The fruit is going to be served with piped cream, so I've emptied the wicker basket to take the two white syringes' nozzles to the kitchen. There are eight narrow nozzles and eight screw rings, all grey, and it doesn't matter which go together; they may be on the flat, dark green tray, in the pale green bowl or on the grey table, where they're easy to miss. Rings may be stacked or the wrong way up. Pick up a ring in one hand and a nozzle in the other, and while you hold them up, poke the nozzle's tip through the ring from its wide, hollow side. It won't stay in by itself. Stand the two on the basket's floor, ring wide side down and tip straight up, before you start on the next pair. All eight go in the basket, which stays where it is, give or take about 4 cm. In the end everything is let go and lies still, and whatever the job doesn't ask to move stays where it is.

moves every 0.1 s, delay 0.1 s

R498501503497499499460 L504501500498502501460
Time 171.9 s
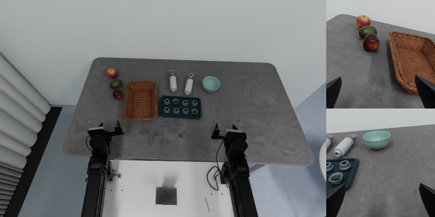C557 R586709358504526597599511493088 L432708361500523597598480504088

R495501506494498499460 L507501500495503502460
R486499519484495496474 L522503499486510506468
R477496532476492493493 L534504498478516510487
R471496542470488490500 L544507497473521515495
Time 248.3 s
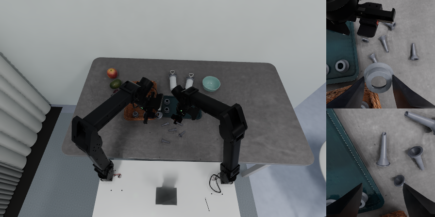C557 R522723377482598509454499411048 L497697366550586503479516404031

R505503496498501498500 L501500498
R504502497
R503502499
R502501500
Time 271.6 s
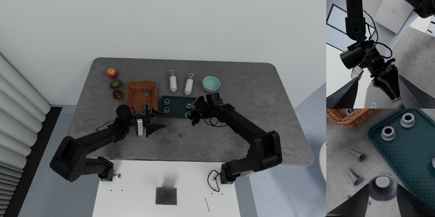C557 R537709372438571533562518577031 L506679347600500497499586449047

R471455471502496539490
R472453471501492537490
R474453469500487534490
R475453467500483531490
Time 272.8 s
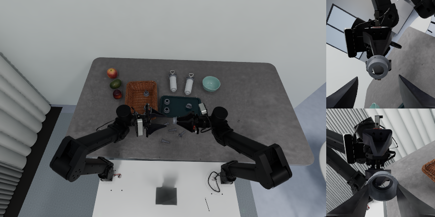C557 R517681348400502504504554584031 L506679347600500497499586449047

R500496499
R500496499
R500497500
R500498500
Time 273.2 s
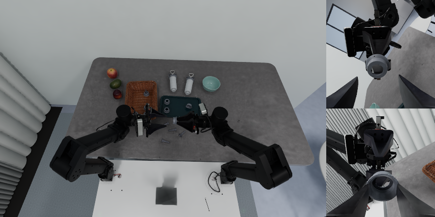C557 R517680348400501504504553585031 L506679347600500497499586449047

hold
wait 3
L505499501500503499500
L511499502500504499500
L518499501500505498500
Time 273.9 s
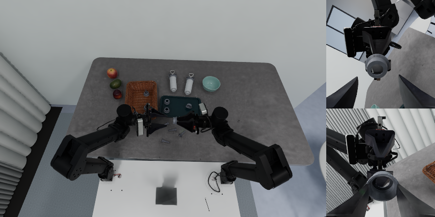C557 R517680348400501504504553585031 L508679348600499495498586450047

L522498501500505498500
L518497500500503498500
L513498500
L507499500
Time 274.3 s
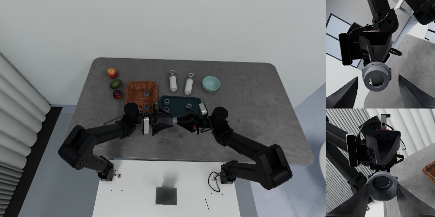C557 R517680348400501504504553585031 L515679347599498488496586450047

L503500501
hold
hold
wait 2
L501499502500499500460
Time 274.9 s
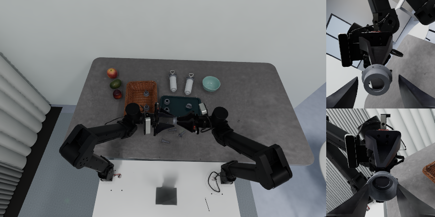C557 R517680348400501504504552585031 L516679347599497489497586450047

L501499503500499500460
L500500503500500500466
L500501502500500500469
L500500501500500500469
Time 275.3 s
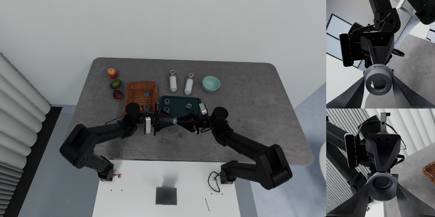C557 R517680348400501504504553585031 L516679348599497489497587450031

L500500501500499500469
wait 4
R500500500500499500518
R500500500500499500518
R500500499500499500516
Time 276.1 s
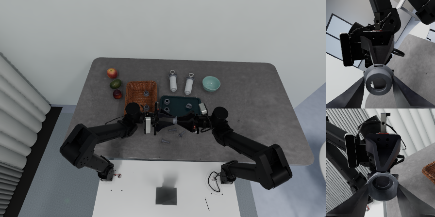C557 R517680348400501504504553585039 L516679348599497490497587450031

L500501498
L500501498
L499501498
hold
R503500501
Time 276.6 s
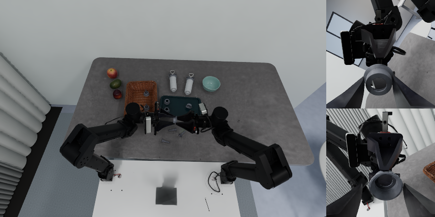C557 R517680348400501503503553585048 L516679348599497490498586450031

R505500500
R512503501500502498500 L489501502498498502490
R518507503499504497500 L478503503496495504490
R511518508499508492500 L466509506489487511490
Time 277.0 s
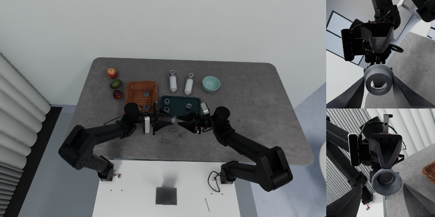C557 R520679348400502504505552585048 L513679349600498492498586449031

R502525511499510488500 L459515509483480517490
R496529515500511483500 L454522512479474525490
R493529518501511480500 L453526513476473529490
R492530517503508475500 L451527511475476533490
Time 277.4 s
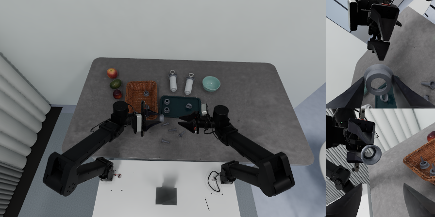C557 R521687352403517516522550584048 L498681353596520517496574433031

R493532517504506473500 L450527508474479535490
R495533516504502470500 L451525505474484535490
R495534515504499467500 L452523503474488534490
R495532514505495465500 L464518500480493525490
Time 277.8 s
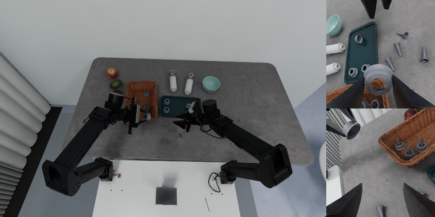C557 R517696359415547522541536584048 L481689359571565527490547412031

R497533513506492464500 L476511496487497517490
R498533513505487463500 L489504496494500508490
R498533512505484462500 L495500498498501503490
R499532511504480461500 L499498499
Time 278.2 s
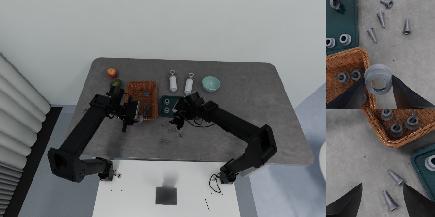C557 R514706366441579517540511591048 L472694359555582518487530405031

R500531510503477460500 L500497499
R502530510501473460500 L501497499
R503530508500471460500 L501498499
R504528507498470462500
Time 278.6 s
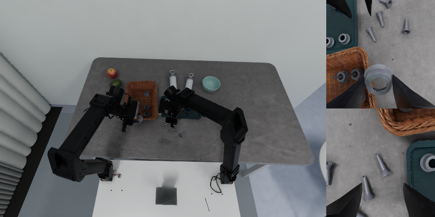C557 R510716372480597509512493599048 L472694359555582518486530405031

R504525506496470464500
R507517502496479475500
R509511498496487483500
R508504497497495491500
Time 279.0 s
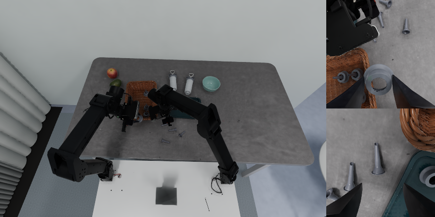C557 R509724376513599506478497598048 L472693359555582518486530406031

R506504497497498495500
R505503496497499497500
R505503496498499497500
R505504496498500497500
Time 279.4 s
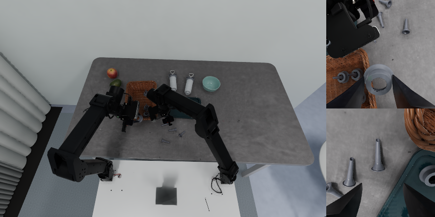C557 R509723376516598506475498597048 L472693359555582518486530406031

R505504496498500497500
R504503496
R503503498
R501502499
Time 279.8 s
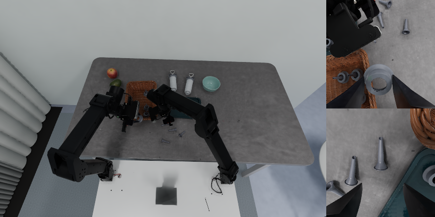C557 R510724375518598505475500597048 L472693359555582518486530406031

hold
hold
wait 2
R501510500500500500494
R502520500500500500494
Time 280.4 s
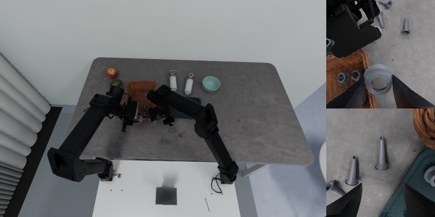C557 R511725375519598504475501597048 L472693359555582518486530406031

R502530502
R501534504
R500523505
R498512505
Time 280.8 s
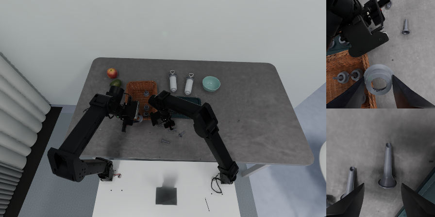C557 R512736374520598503475502597043 L472693359555582518486530406031

R498503504
R499501502
hold
hold
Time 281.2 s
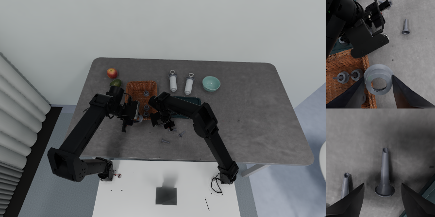C557 R512738375519598504475501597043 L472693359555582518486530406031

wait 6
R500500501500500500460
R500500501500500500460
R500500500500500500472
R500500500500500500481
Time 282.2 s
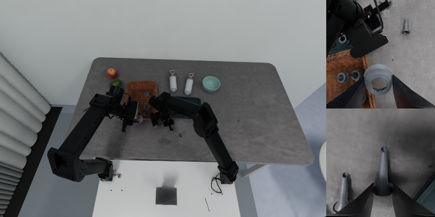C557 R512738375519598504475500597021 L472693359555582518486530406031

R500500500500500500481
R500500500500500500481
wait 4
R500498500
R499495500
R497485498501503508490
R495475496503506514490
R491471495505511528490 L506501501
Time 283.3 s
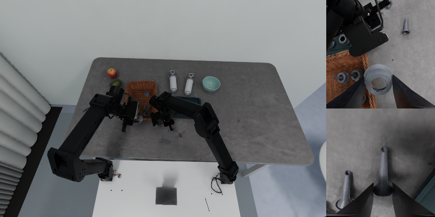C557 R512735374515599505476499597021 L472693359555582518486530406031

R488474495506514537490 L512502502
R483476495507512543490 L532505508
R480475497508511545490 L549508512
R480473498509507545490 L553508514
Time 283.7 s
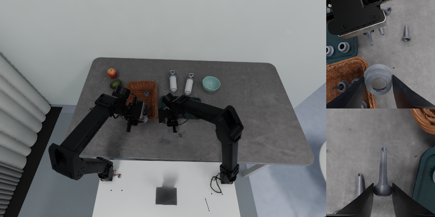C557 R511727370475596513496485599021 L481695359556582516483529406031

R480470497509504545490 L547506515501496499490
R481468498510501543490 L527503511501496499490
R482466497511498542490 L511501508501496500490
R485469498510496533490 L501500505501497500490
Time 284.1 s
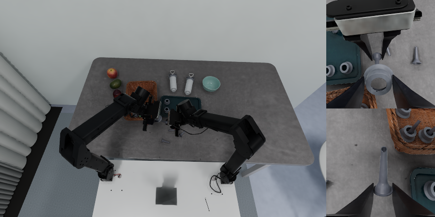C557 R507721368432569524511477597021 L496697361556581516484529406031

R488472499509496525490 L500501504
R492479501507497515490 L499501503
R495486501504499508490 L499501502
R497491501502500504490 L499501502
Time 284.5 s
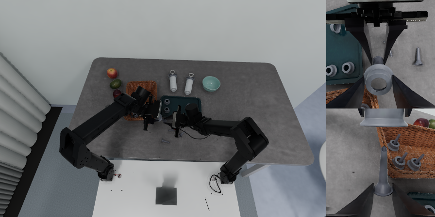C557 R504715367416548527515472595021 L497697362556581517485530406031

R499495500 L499501502
R499495499 L499501502
R498495500
R498495500
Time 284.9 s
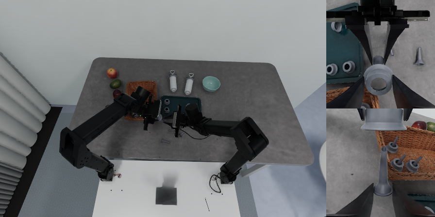C557 R504714367416546528515472595021 L497697363556581518486530406031

R499496499
R499497499
hold
hold
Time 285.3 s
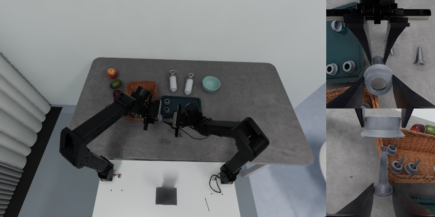C557 R503713367415545528515471594021 L497697363556581518486530406031

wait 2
R499498500
R497495499
R495491498
R494488498
R492484498
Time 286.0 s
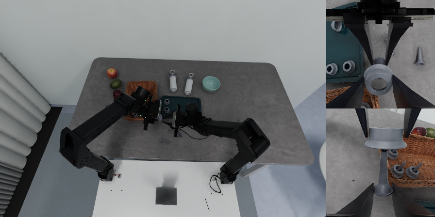C557 R502711366414544527514471595021 L497697363556581518486530406031

R490482498
R491484498
R493486499
R497493500
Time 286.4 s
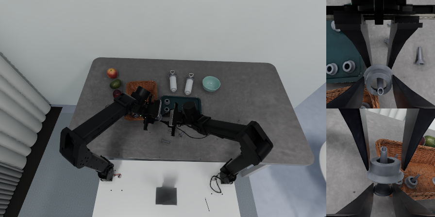C557 R498704365414544527514471595021 L497697363556581518486530406031

R499497502
R501500502
R501500502
R501499503
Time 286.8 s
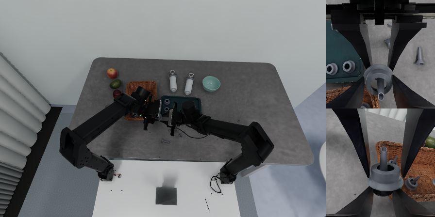C557 R497703364415545527515471595021 L497697363556581518486530406031

R501499503
R500499502
hold
hold
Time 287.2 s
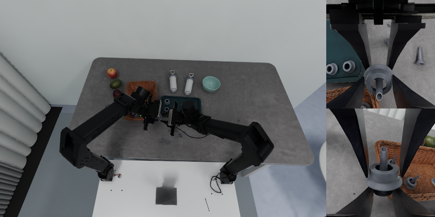C557 R497703365415545527515471595021 L497697363556581518486530406031

hold
hold
L500500500500500500514
L500500500500500500509
L499498499499502494507
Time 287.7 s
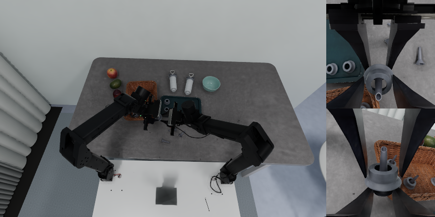C557 R497703365415545528515471594021 L497697363556581518486530406036

L497495498498504488500
L497492496498506484500
L499490495499507482500
L501493496500506488500
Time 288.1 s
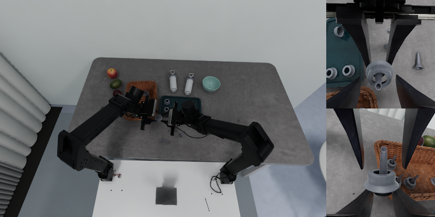C557 R497703365415545528515471594021 L494696363567573514488529405040

L503495498501504494500
L502497498501502498500
L501499498
L501499498
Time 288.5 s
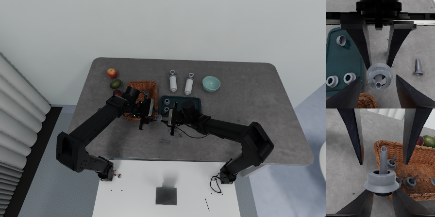C557 R497703365415545528515471594021 L495695362572568512487530405040

L501499498
hold
hold
hold
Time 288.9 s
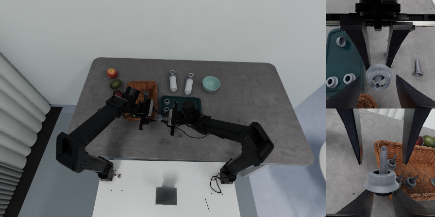C557 R497703365415545528515471594021 L495694362573568512487530406040

hold
L500500500500500500460
L500500500500500500460
L500500500500500500474
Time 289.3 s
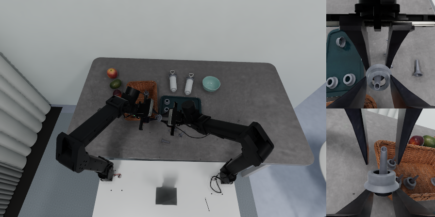C557 R497703365415545527515471595021 L495694362573568512487530406016

L500500500500500500494
L500500499500500500495
L500500500500500500495
L500500500499500500495
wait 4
R500500501500500500515
R500500501500500500515
R500499500500500500512
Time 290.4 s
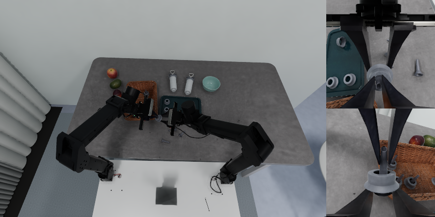C557 R497703365415545528515471594027 L495694362573568511487530405005

hold
hold
hold
hold
L498497501
